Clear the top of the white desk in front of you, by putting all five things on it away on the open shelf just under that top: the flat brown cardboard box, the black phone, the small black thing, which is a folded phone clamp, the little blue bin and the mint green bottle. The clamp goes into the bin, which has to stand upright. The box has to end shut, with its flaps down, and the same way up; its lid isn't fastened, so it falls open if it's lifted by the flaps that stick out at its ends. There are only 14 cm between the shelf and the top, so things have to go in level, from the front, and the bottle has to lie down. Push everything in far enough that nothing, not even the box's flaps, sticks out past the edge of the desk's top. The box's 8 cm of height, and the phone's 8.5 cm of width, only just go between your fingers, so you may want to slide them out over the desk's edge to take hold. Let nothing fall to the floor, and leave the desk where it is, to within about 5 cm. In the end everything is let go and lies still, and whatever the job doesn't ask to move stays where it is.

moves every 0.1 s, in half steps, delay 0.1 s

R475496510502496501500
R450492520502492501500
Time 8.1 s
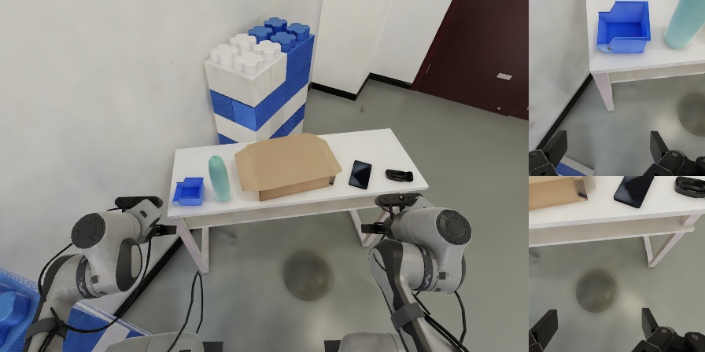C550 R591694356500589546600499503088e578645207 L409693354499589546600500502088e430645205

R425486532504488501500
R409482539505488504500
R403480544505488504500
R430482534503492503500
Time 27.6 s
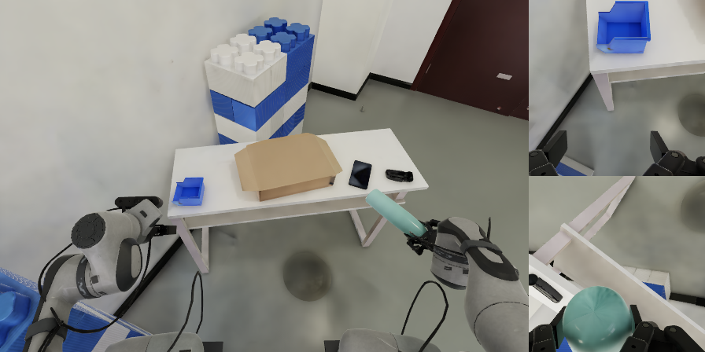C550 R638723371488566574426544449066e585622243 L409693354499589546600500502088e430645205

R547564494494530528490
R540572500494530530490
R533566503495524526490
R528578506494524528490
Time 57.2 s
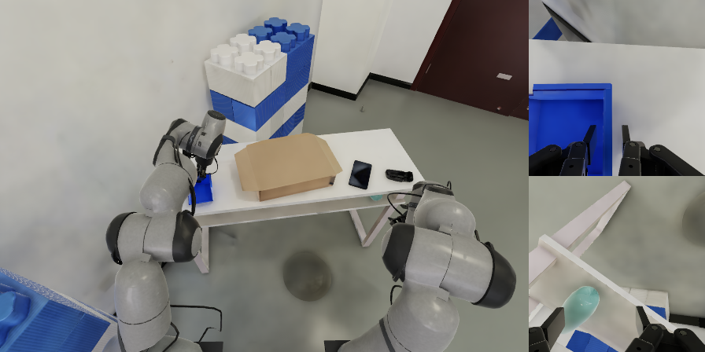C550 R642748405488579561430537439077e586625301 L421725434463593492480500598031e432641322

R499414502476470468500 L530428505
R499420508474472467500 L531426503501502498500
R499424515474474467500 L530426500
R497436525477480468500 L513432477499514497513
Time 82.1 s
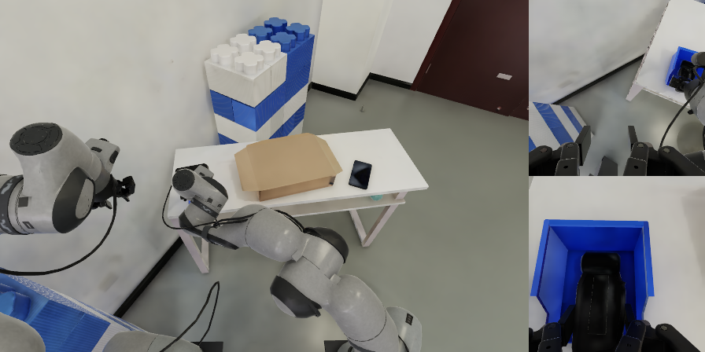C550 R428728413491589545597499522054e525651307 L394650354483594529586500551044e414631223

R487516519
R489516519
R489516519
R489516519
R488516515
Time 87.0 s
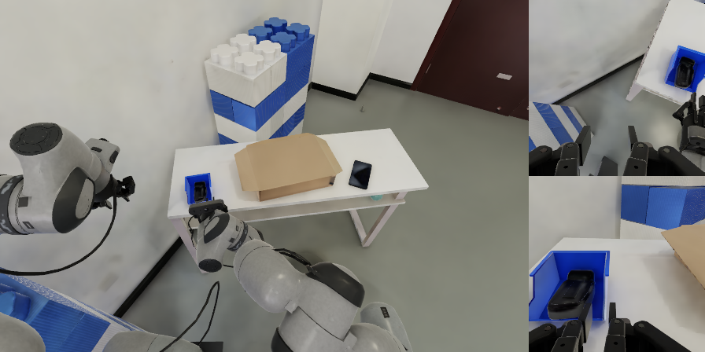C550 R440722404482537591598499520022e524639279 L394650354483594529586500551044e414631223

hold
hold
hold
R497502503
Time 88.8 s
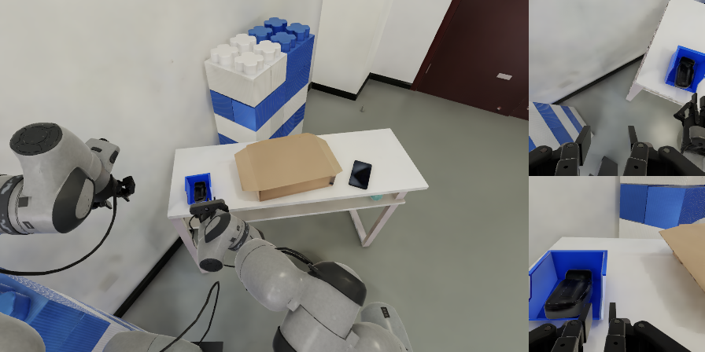C550 R441722405483537591598499519022e524639280 L394650354483594529586500551044e414631223

R478530556
R474532559
R474530559
R473528556
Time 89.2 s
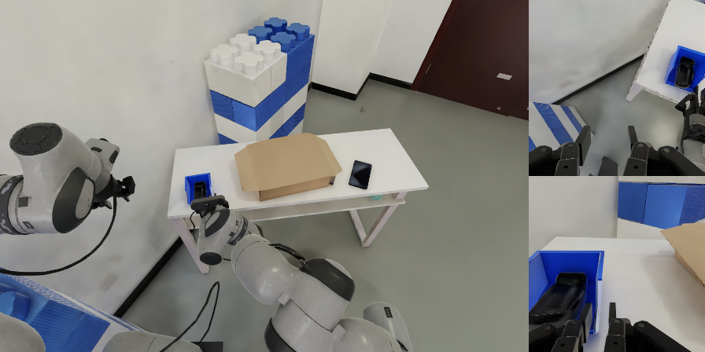C550 R440725412484536592598498518022e521643284 L394650354483594529586500551044e414631223

R473522545
R474518535
R475510521
R480506510
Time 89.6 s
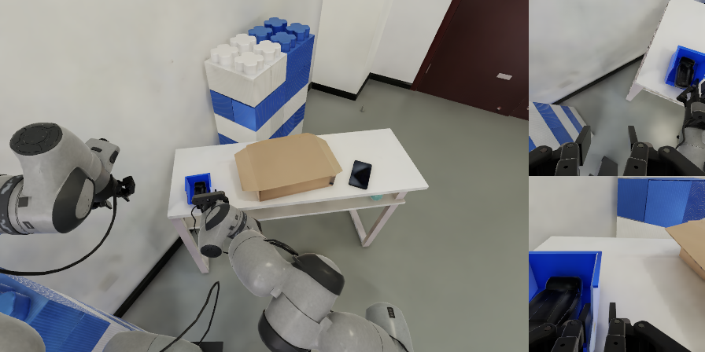C550 R439729420484536592598498518022e517649288 L394650354483594529586500551044e414631223

R482502502497498503478
R485502499497498503478
R487502500497498503482
R489502500497498503491
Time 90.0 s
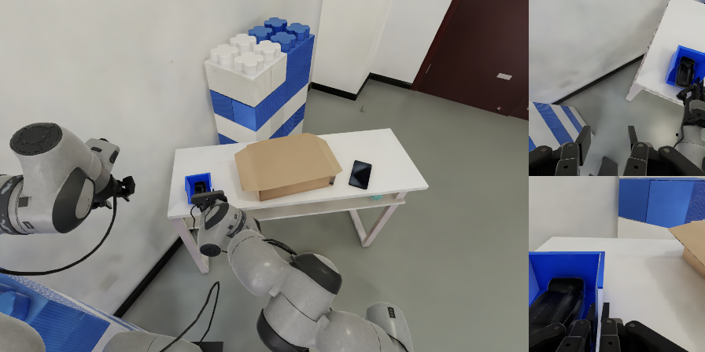C550 R438729420484536592598499518006e517650289 L394650354483594529586500551044e414631223

R491502501
R494502500
R496502501
hold
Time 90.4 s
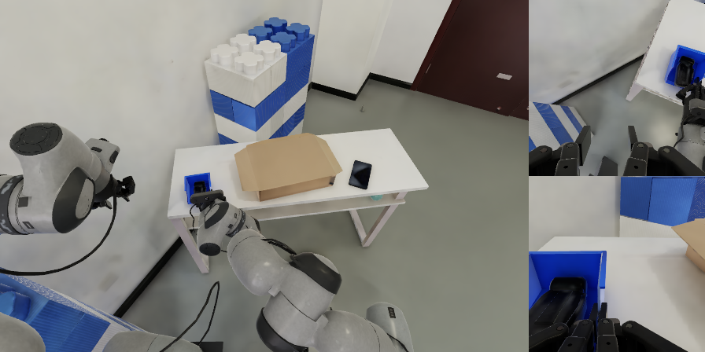C550 R437729420483537591598500519004e516650289 L394650354483594529586500551044e414631223

hold
hold
hold
hold
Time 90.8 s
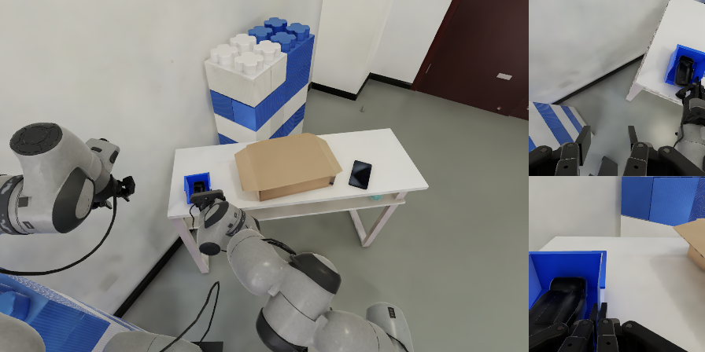C550 R436729420482537591598500519004e516650289 L394650354483594529586500551044e414631223

hold
R503494497
R502486494
R504464489
R505440485
R505442485
R507448486
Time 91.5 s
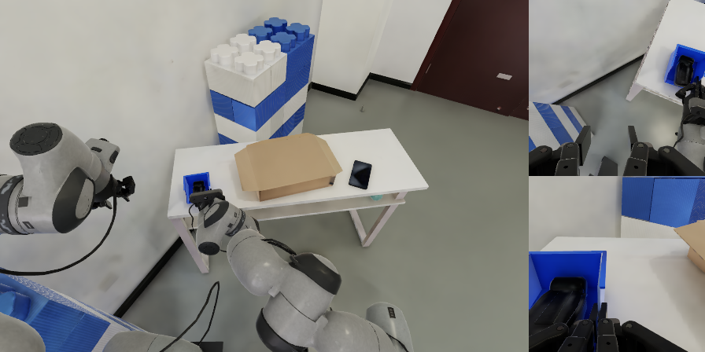C550 R436727420482537591598500519004e516650289 L394650354483594529586500551044e414631223

R511462487
R515474488
R517482487
R515484488
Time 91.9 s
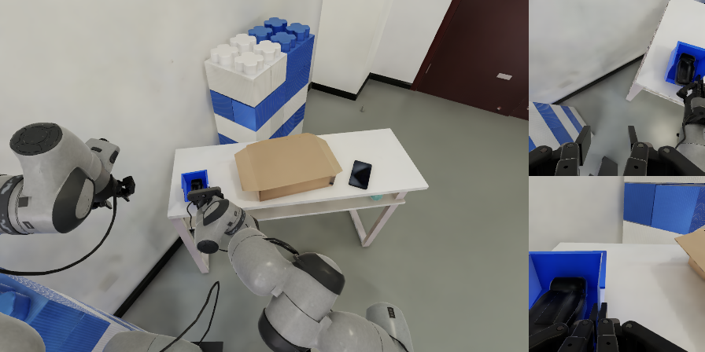C550 R435724420481537591598500520004e518648289 L394650354483594529586500551044e414631223

R514486490
R510488495
R505494498
hold
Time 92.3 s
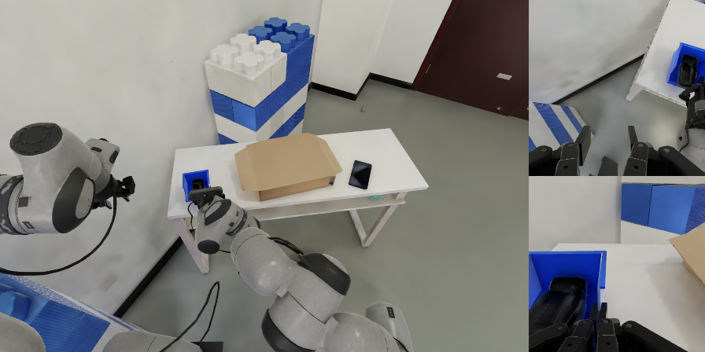C550 R437722418482538591598500519004e520646288 L394650354483594529586500551044e414631223

hold
R497502503
R494502504
R494502504
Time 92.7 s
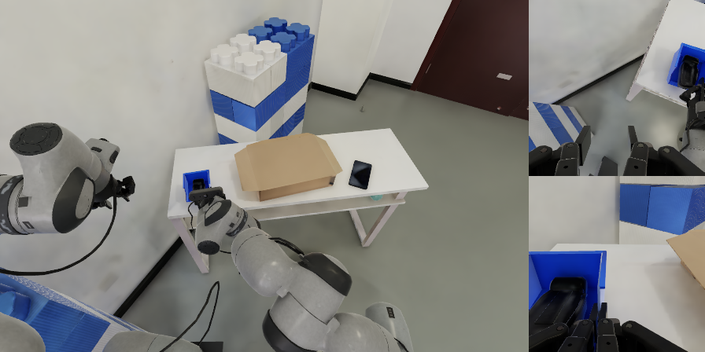C550 R438721418483537591598500519004e520645287 L394650354483594529586500551044e414631223

R501502475
R505502446
R511502417500502500496
R520498399
R526494392
R529494415
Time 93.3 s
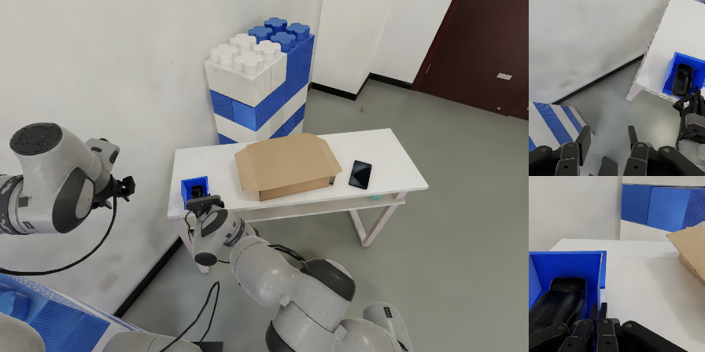C550 R437723408484537592598498519004e522642282 L394650354483594529586500551044e414631223

R534494419498502506496
R536494417498504506496
R535496410498504506496
R528494423498502506496
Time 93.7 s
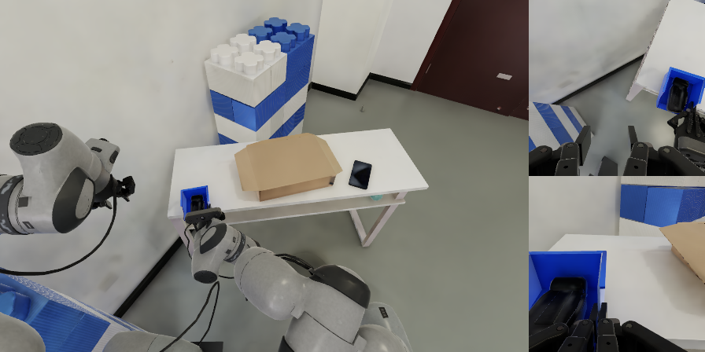C550 R440723395484537592598497518004e527636276 L394650354483594529586500551044e414631223

R527496418
R528498417498502506496
R531498409498502506496
R525498430498502506496
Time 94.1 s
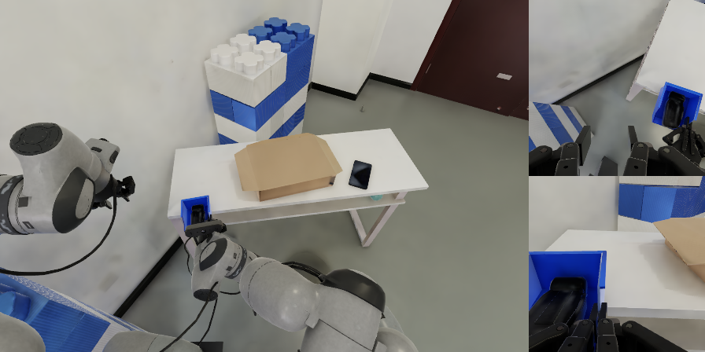C550 R442723383485537592598497517004e533631272 L394650354483594529586500551044e414631223

R522520438498502506496
R524540447498502506496
R521542461498502506496e506496502
R513558475500502506496
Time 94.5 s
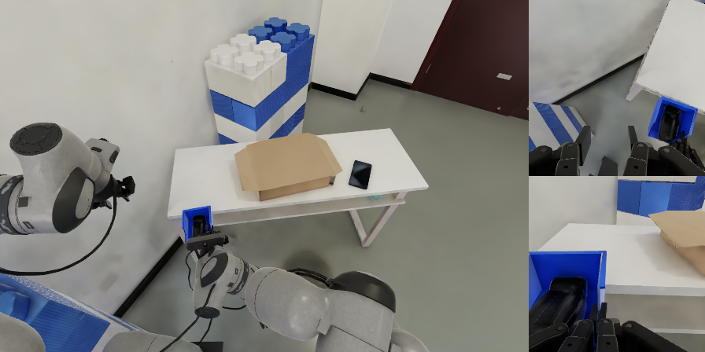C550 R445727373485537592599497517004e536629270 L394650354483594529586500551044e414631223

R507570492500502506496
R506580506500502506496
R503594514
R499604515
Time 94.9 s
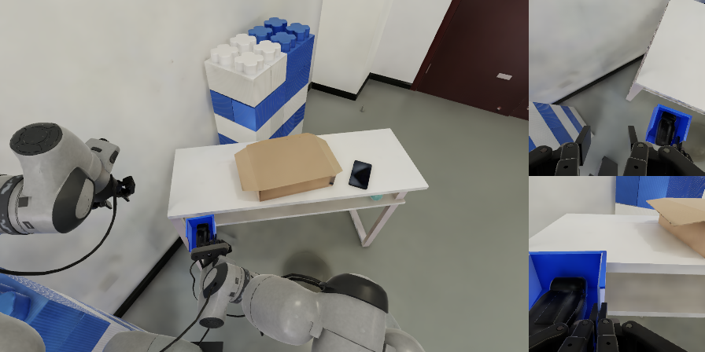C550 R447736369486538592599498516004e533631269 L394650354483594529586500551044e414631223

R495608513
R489610519
R483608528498498506496e424570517
R480594531498498506496e434564523
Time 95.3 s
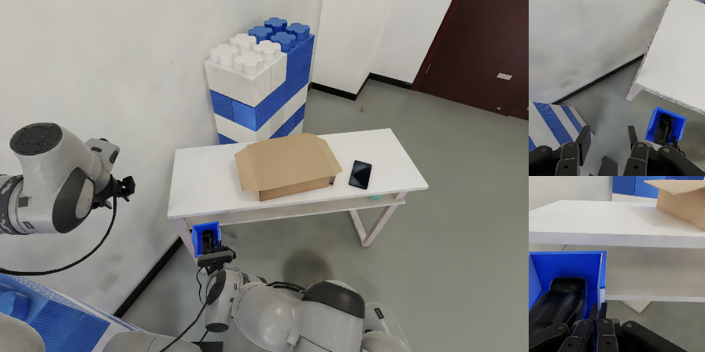C550 R450748369487537592599497515004e526636268 L394650354483594529586500551044e414631223

R473580556498500506496
R470568576498502506496
R470548572497502508496
R467538584497500508496
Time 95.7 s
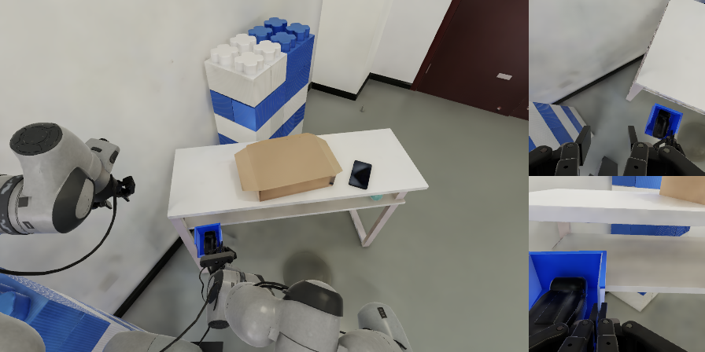C550 R449760374487536592599497515004e518644271 L394650354483594529586500551044e414631223

R465530590497500508496e468548559
R465524590496500505496e473544563
R465524598496502505496
R464524604494502504496
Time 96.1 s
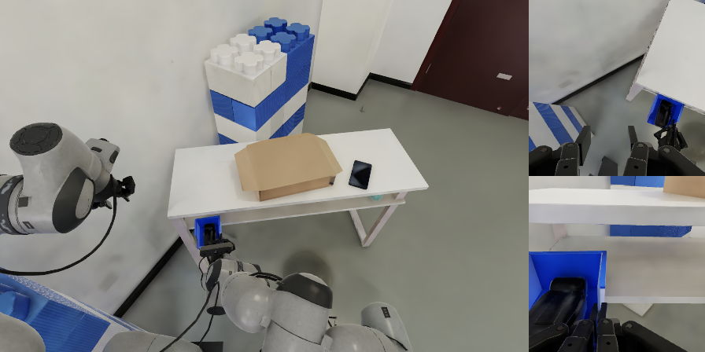C550 R447762385488536593599498513004e514650277 L394650354483594529586500551044e414631223

R465524598
R464528600
R465530602
R467530592496500501496e484560569
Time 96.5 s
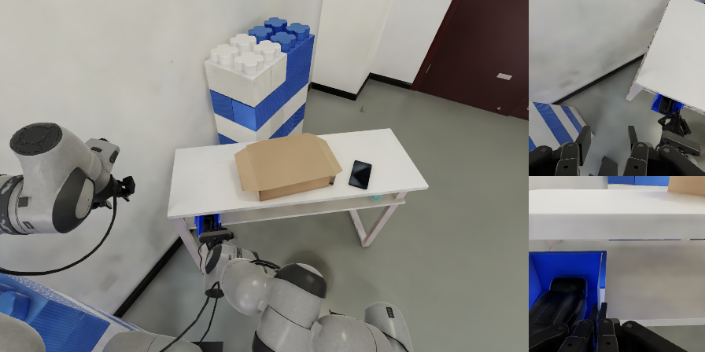C550 R444762399489536593599499512004e512655284 L394650354483594529586500551044e414631223

R468532588e487560570
R471534579
R475532570
R479530552
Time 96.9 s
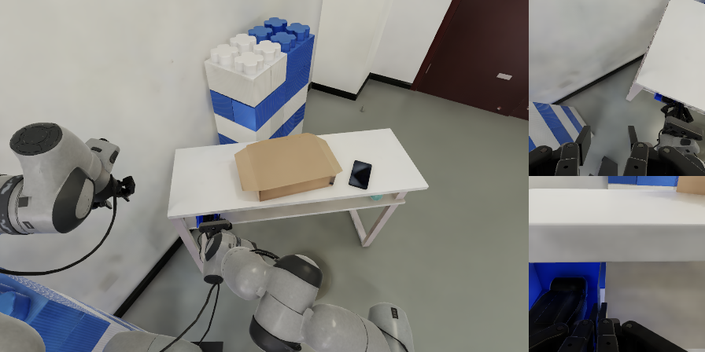C550 R442763410489536593599499512004e510660292 L394650354483594529586500551044e414631223

R480532544
R481532536
R481532534
R484530532
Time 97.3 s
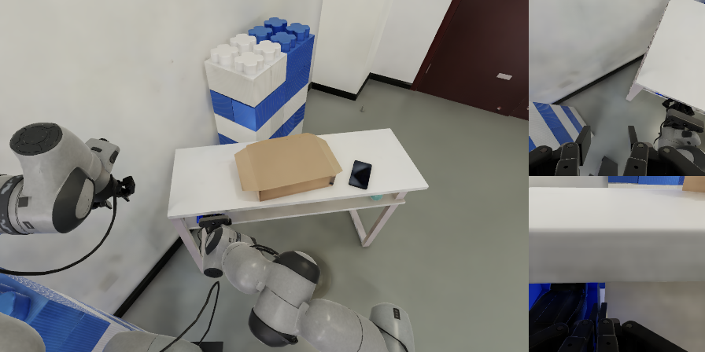C550 R440764416489536593599499512004e510664296 L394650354483594529586500551044e414631223

R487530531
R489534524
R489538517
R491540514
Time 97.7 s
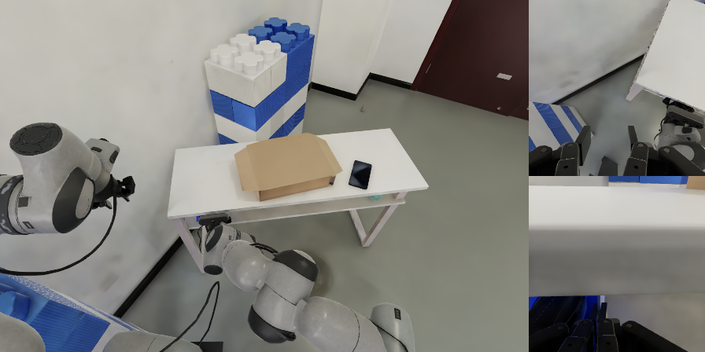C550 R440765418489535593599499512004e509666297 L394650354483594529586500551044e414631223

R490536509
R490530509
R492526510
R492522510
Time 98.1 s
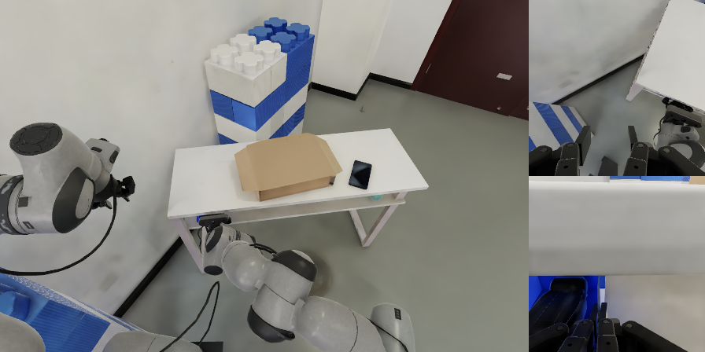C550 R439767418489536593599498512004e509668298 L394650354483594529586500551044e414631223

R494522511
R494522511
R497520509
R497516508
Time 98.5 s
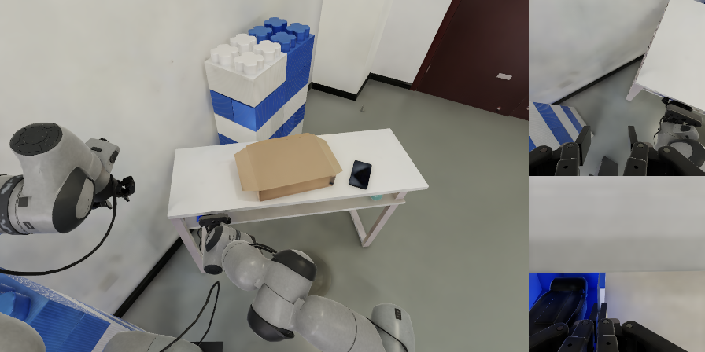C550 R439769419489537592599500512004e509669299 L394650354483594529586500551044e414631223

R497508503
R496504499
R498502495
R499502496
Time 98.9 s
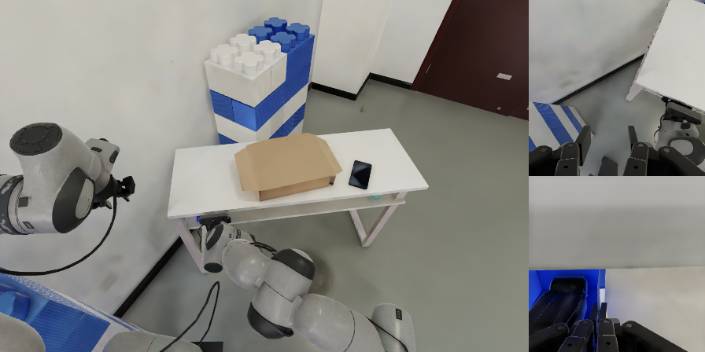C550 R438770420489538592599500512004e509670300 L394650354483594529586500551044e414631223

R501502496
R503502497
R503502497
R503502497
R503502497
R503502497
R503502497
R503502497
R503502497
R503502497
R503502497
R503502497
R503502497
R503502497500500500516
R503502497500500500516
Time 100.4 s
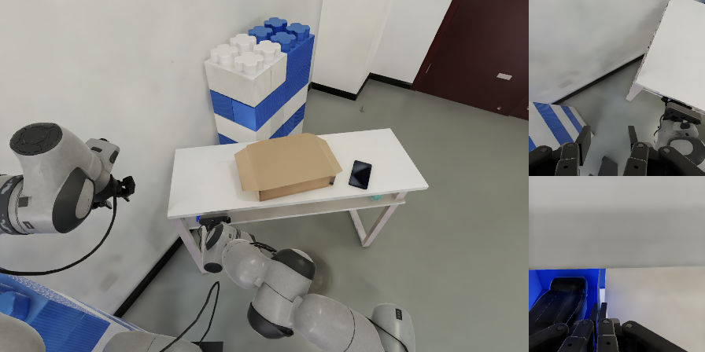C550 R438770420489538592599500512004e509670300 L394650354483594529586500551044e414631223

R503500499500500500514
R499492502502502501505
R497484501
R496478499
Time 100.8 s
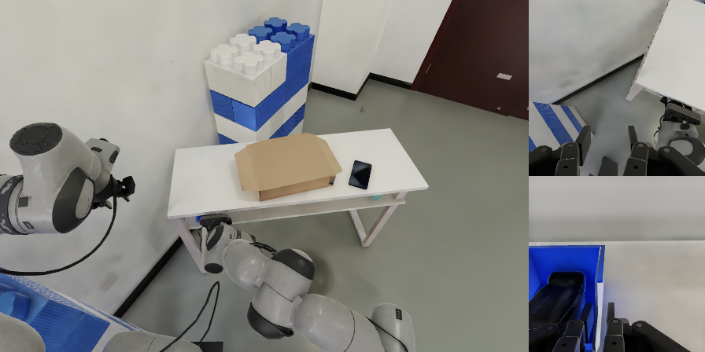C550 R439771419489539592599500512019e509670300 L394650354483594529586500551044e414631223

R498468495
R501458492
R504450484
R509448476
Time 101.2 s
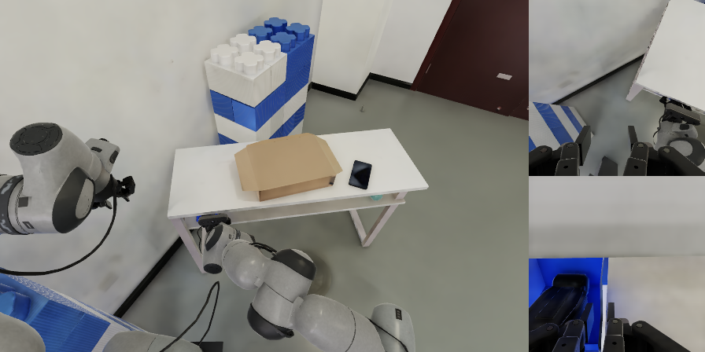C550 R438770419488539591599500513019e509669299 L394650354483594529586500551044e414631223

R513450458
R519454443
R523458423
R526462410
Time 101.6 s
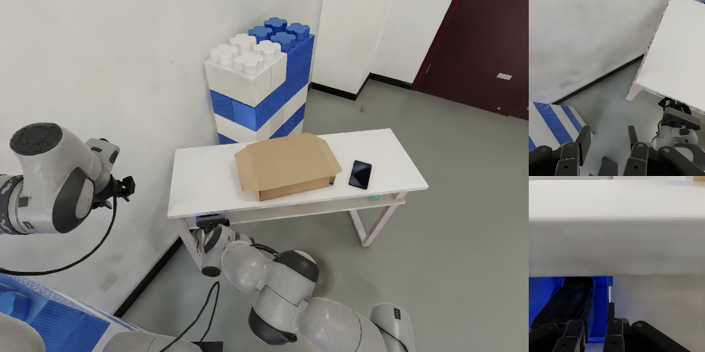C550 R437765413488539591599500513019e510664295 L394650354483594529586500551044e414631223

R526466433
R528470429504504501500
R530472428505504504500
R531474432505506504500e527448472
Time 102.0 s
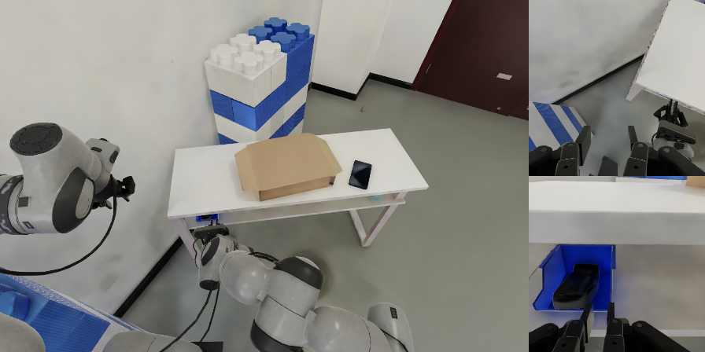C550 R438764401488539591599498514019e511657289 L394650354483594529586500551044e414631223

R537462428501506504500e542434473
R542448426494508504500
R538446448494506504500
R551428465488510504500
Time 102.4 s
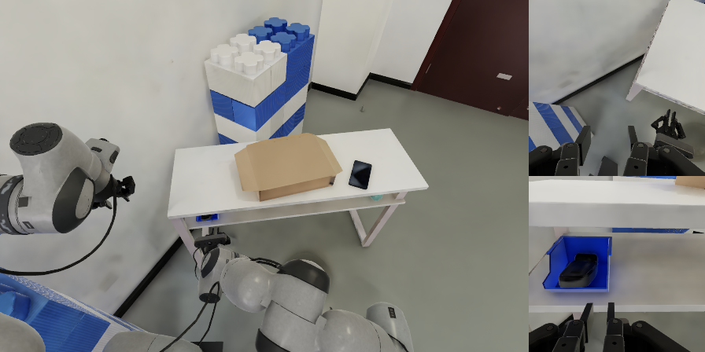C550 R441762390489541591599498513019e515651285 L394650354483594529586500551044e414631223

R563416480482512502500
R569410487477514500500
R572404490470512500500
R575402493468512501500
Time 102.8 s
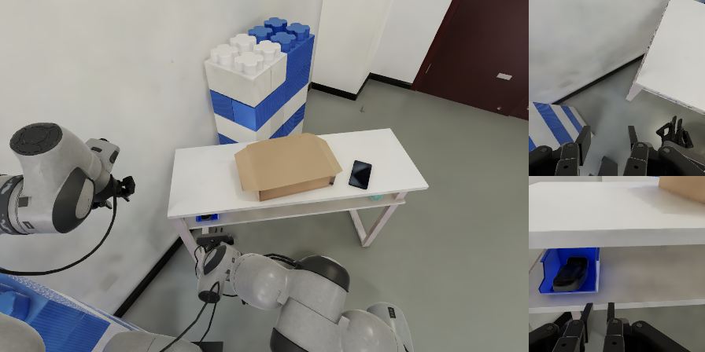C550 R447753386493548588600500508019e523641284 L394650354483594529586500551044e414631223

R577402494468512501500
R562424495474510501500
R560428492476508502500
R561430490474510501500
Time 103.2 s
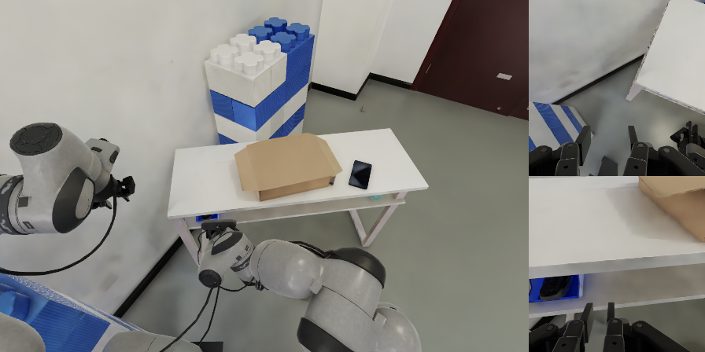C550 R456741386498560580600500502019e536631284 L394650354483594529586500551044e414631223

R567426492470510500500
R553436494476508502500
R562434499480508501500
R571436502480510501500
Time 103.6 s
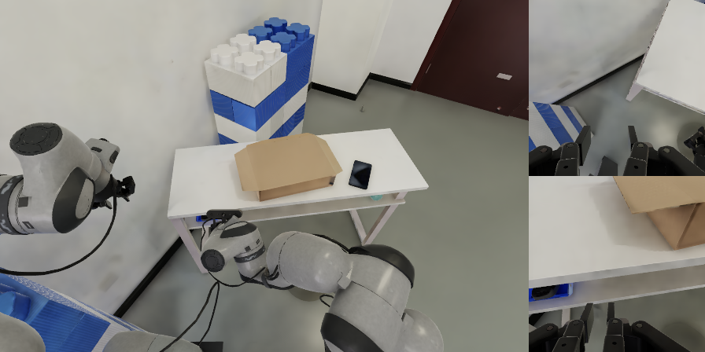C550 R463732385501569572600501499019e547626284 L394650354483594529586500551044e414631223

R582436504478512501500
R591436512479512499500
R598438516481512500500
R599444519484512498500
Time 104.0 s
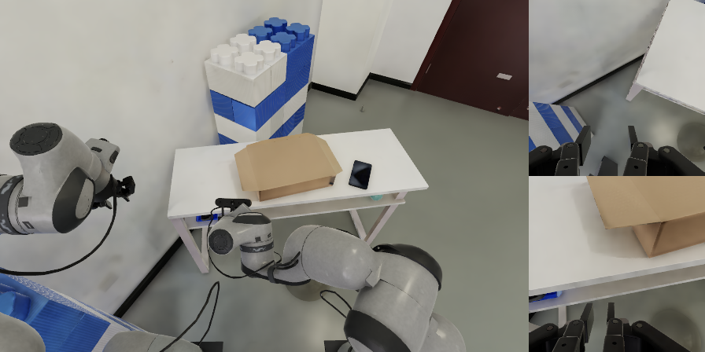C550 R472724387503576565600501494019e557622283 L394650354483594529586500551044e414631223

R604456523487510500500 L512508507502504505500
R606464526489510500500 L524516515504508508500
R607470528491510501500 L536522524504510512500
R584476520494508500500 L530518524504508512500
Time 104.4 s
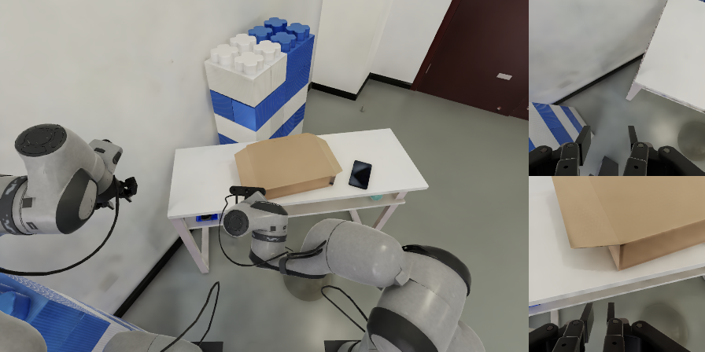C550 R485718391505580560600500491019e566620282 L396651354483594529587500549044e414631223

R582476521494508500500 L537524533507512517500
R584476522494508500500 L544530542509516522500
R594474528494510500500 L556538550512520526500
R580478525496510501500 L544532542509516522500
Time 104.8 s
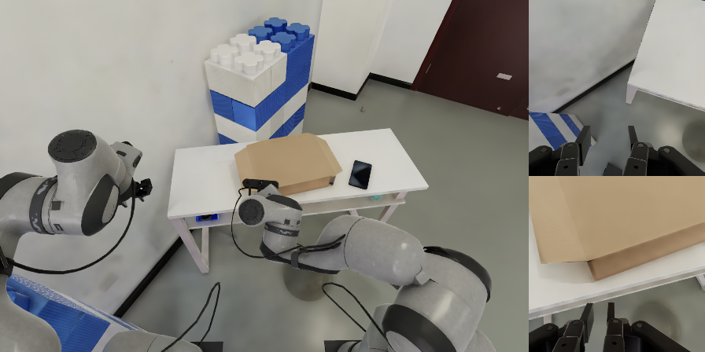C550 R495715394507581558599500489019e572619281 L403655358480592532590505543044e415631223

R584476526493510502500 L547534540511516523500
R587476525493508502500 L548534545510516525500
R595474530493510502500 L556538550511518527500
R581478523496508501500e531498484 L544530542511514523500
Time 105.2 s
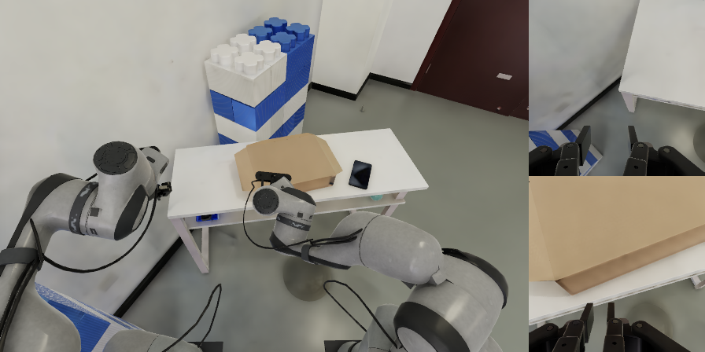C550 R506712399508582557599500486019e577619280 L411661364474589538593513534044e415631223

R583476524494508500500e530498483 L548532545511514523500
R585476524494508500500 L551534548511516523500
R592474529493510502500 L559540555512518526500
R575478523495508502500 L547532547510512520500
